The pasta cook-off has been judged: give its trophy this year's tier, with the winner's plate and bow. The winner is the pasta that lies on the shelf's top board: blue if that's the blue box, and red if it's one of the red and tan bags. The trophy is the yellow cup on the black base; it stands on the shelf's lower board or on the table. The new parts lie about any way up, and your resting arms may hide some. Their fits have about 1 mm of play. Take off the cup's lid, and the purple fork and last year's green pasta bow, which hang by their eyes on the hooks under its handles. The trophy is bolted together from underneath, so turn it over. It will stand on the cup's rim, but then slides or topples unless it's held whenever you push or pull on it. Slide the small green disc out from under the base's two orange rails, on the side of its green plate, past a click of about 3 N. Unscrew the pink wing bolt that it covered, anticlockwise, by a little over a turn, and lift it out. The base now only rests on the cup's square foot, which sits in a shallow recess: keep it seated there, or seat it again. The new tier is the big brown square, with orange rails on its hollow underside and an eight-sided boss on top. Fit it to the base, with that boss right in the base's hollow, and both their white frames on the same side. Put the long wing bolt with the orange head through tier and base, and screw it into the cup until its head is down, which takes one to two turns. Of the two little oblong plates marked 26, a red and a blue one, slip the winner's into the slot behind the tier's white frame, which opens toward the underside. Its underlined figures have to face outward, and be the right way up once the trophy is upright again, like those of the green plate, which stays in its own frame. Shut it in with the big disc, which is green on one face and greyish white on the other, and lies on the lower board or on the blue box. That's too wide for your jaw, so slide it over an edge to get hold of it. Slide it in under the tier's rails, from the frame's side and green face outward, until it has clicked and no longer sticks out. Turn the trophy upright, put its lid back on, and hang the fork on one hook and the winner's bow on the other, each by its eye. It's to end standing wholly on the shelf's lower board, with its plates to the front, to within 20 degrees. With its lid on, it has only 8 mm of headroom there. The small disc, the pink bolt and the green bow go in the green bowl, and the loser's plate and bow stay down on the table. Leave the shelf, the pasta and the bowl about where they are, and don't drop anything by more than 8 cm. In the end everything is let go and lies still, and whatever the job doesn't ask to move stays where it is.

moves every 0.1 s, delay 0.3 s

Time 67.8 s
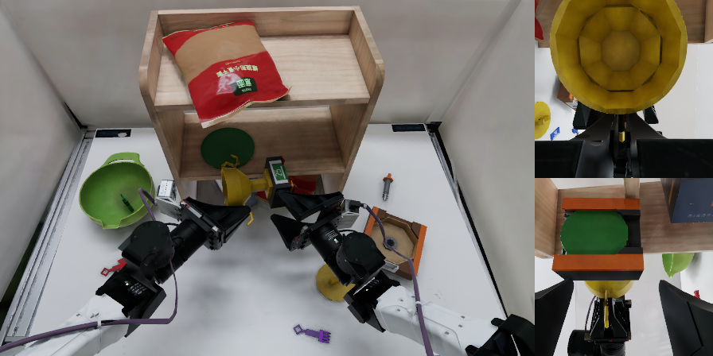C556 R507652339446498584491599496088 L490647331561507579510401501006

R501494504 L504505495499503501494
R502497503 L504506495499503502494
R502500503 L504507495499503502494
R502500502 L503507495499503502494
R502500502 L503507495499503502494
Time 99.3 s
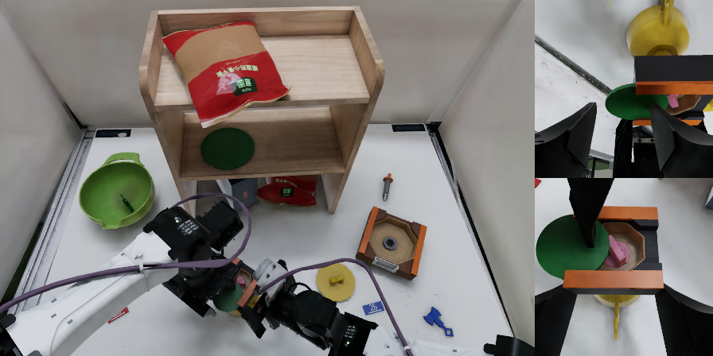C556 R491685302421533552555500583078 L476678294500600499557501583051

L493480488501499499495
L497472492503499497495
L502474498505499495495
L507477505506498494495
L510483508507498493495
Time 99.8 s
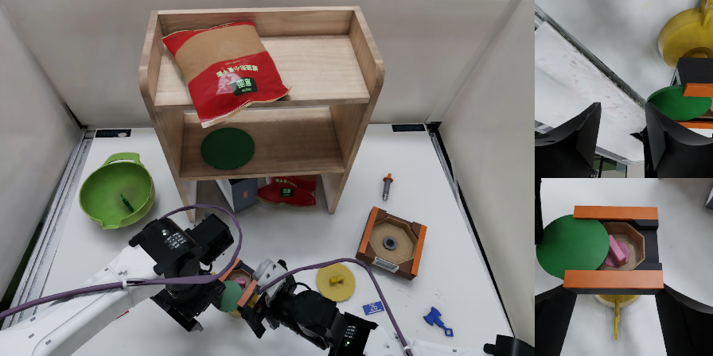C556 R491685302421533552556501583078 L470677286494600493557509581044

L511486510507498493495
L512487511507498492495
L513487511507498492495
L512488510507499493495
L510492508506499494495
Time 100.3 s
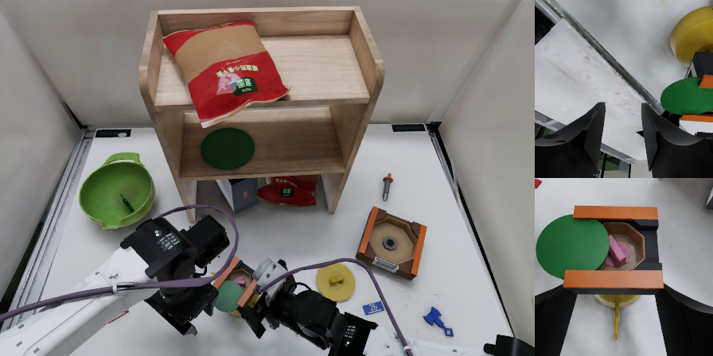C556 R491685302421533552556501583078 L469674284493599492557510581036

L508496506504499496495
L505500503501500498495
L503501502500500499495
L502501501500500499495
L501501500499500500495
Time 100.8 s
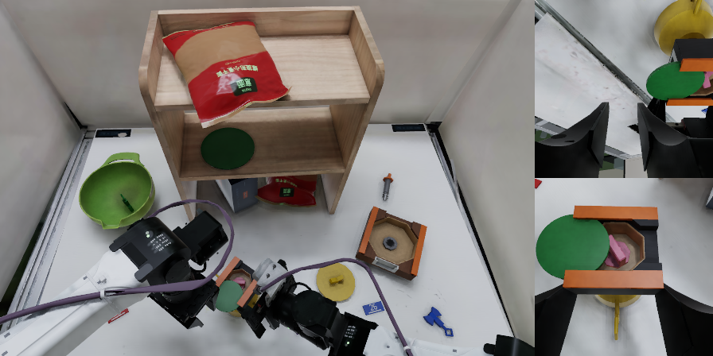C556 R491685302421533552556501583078 L471671287499600499556502583027

L500501499499500500495
L500501499499500500495
L500501499499500500495
L500501499499500500495
L499501499499500500495
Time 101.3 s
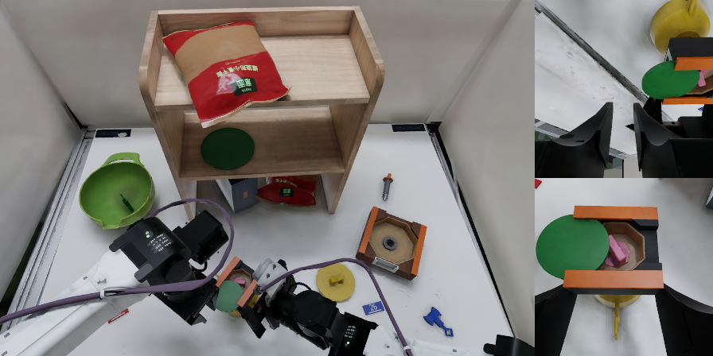C556 R491685302421533552556501583078 L472671287500600499556501583019

L499501499499500501495
L499501499499500501495
L499501499499501501495
L499501499499500501495
L499500499500500500495
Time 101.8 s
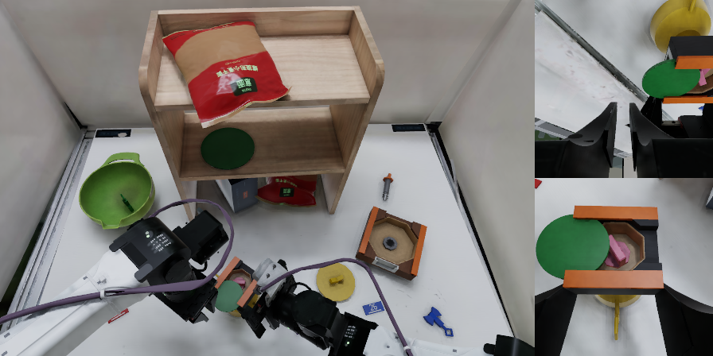C556 R491685302421533552556501583078 L472671287500600499556501583011

L499500499500501500495
hold
hold
hold
L499500499500500500540
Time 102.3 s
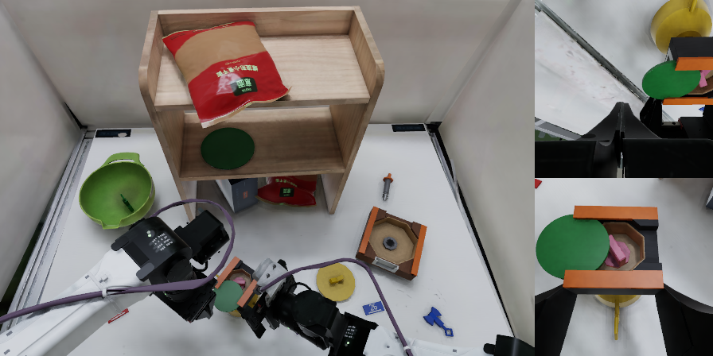C556 R491685302421533552556501583078 L472671287500600499556501583000

L499500499500500500540
L499500499500500500540
L499500499500500500540
L499500499500500500536
L499500499500500500523
hold
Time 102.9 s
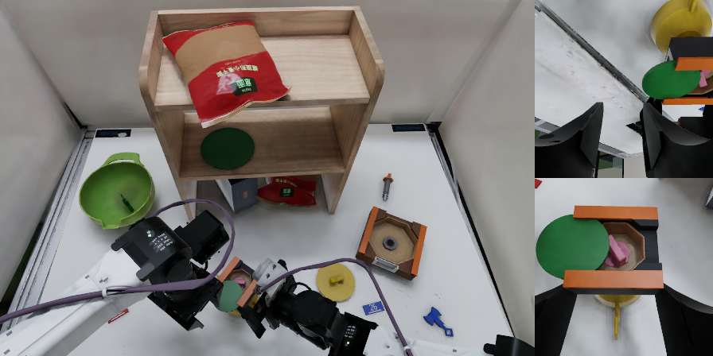C556 R491685302421533552556501583078 L472671287500600499556501583054

hold
hold
hold
hold
hold
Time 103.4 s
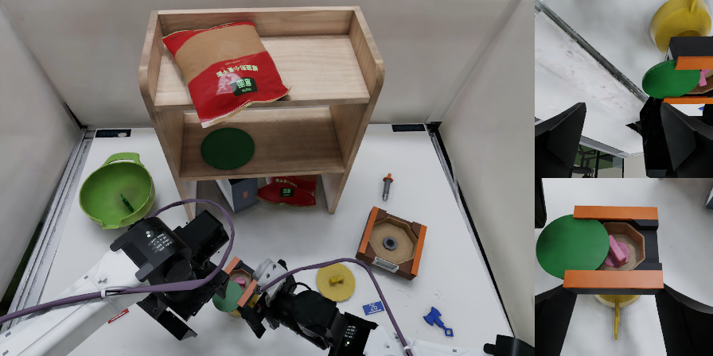C556 R491685302421533552556501583078 L472671287500600499556501583077

L505503507
L511505514
L516506521
L521506527
L523503530
L522502529503500497500
L517501525503500497500
L513504520503500498500
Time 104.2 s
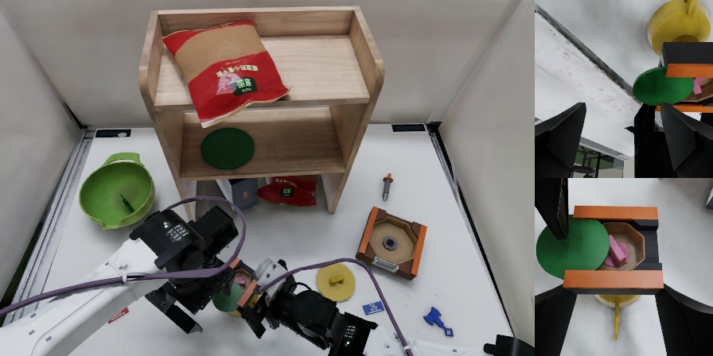C556 R491685302421533552556501583078 L475674291497600496557505582077

L509506515503499498500
L507506513503499498500
L506505511502499498500
L504505509
L503507508
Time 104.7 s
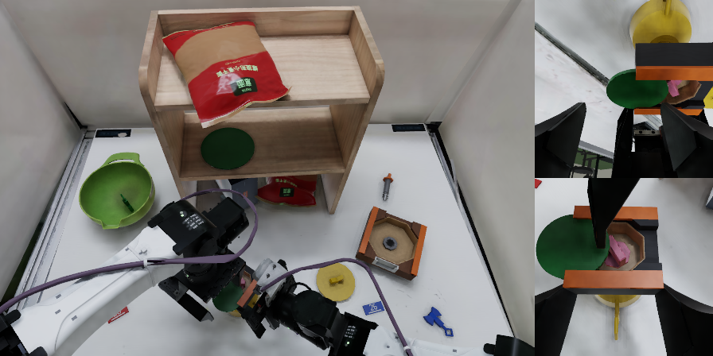C556 R491685302421533552556501583078 L479675295498600497558503582077

L503509507
L502511507
L502513506
L501514506
L502514506
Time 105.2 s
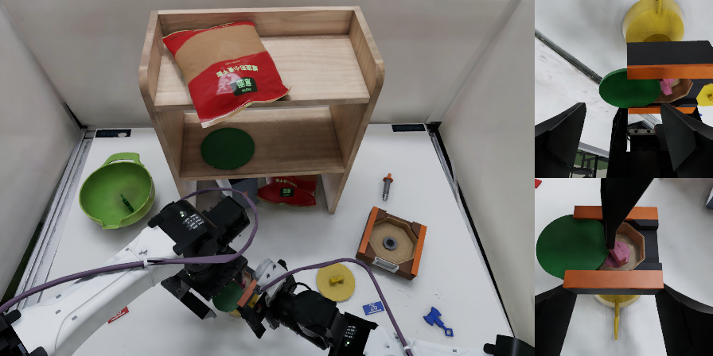C556 R491685302421533552556501583078 L480676296500600498558502582077

L502511507
L502508507
L502506507
L502506506
L501506506
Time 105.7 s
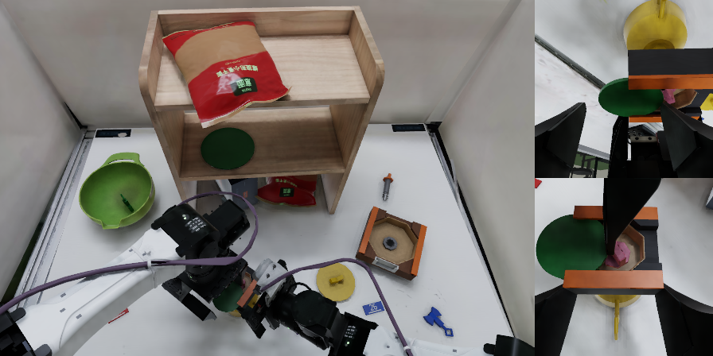C556 R491685302421533552556501583078 L480678296499600498558502582077

L501506505
L501504503
hold
hold
hold
